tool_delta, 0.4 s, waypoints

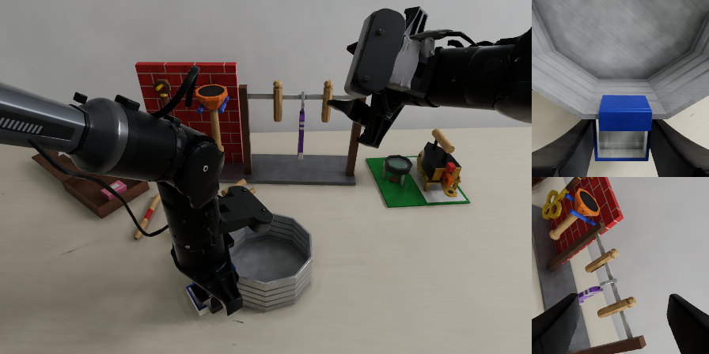R 105 197 455, -54 31 78, 36 -75 55, 70. L -84 418 285, 0 100 0, 55 0 -84, 42. Camera 452, -1 62 78, 100 2 0

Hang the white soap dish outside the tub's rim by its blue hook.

R500500500500500500501 L500500500500499500513
